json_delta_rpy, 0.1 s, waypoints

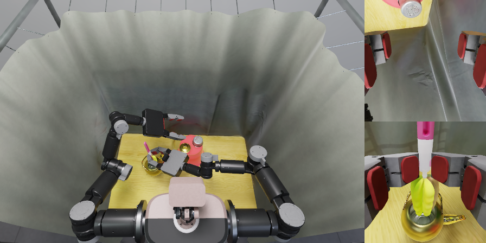R 426 219 247, 46 79 -40, 87 -50 0, 12. L 537 15 382, 21 -77 -60, 97 8 24, 106. Camera -108 10 1445, 55 0 -84, 0 -100 0

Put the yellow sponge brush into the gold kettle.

{"right": {"position": {"x": -0.7, "y": 2.0, "z": -10.0}, "rotation": {"roll": -1.0, "pitch": -0.3, "yaw": 0.5}}, "left": {"position": {"x": 0.1, "y": 0.2, "z": 0.0}, "rotation": {"roll": 0.0, "pitch": 0.1, "yaw": 0.1}}}
